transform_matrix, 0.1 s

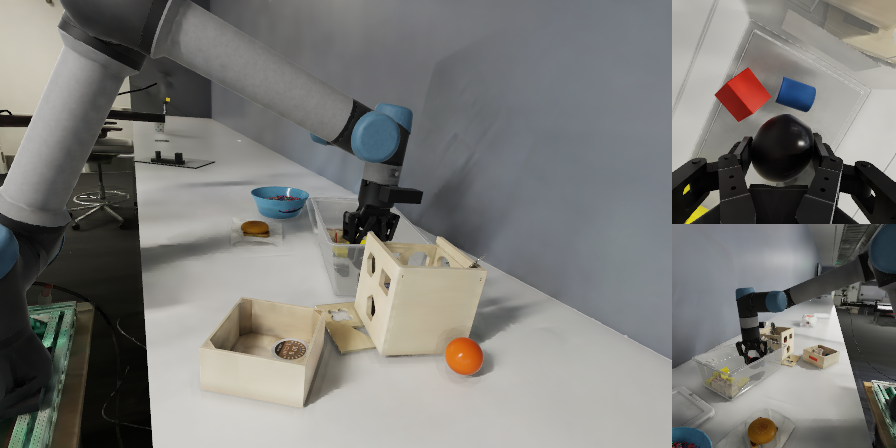R 632 22 51, -12 -2 -99, -98 -15 12, 53. Camera 208 -633 367, 45 84 -31, 89 -44 8
matrix: 0.152 -0.981 -0.120 0.632 -0.988 -0.151 -0.018 0.022 -0.001 0.121 -0.993 0.051; gripper: 0.053

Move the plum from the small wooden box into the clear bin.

matrix: 0.153 -0.980 -0.126 0.630 -0.988 -0.152 -0.017 0.024 -0.002 0.127 -0.992 0.044; gripper: 0.018
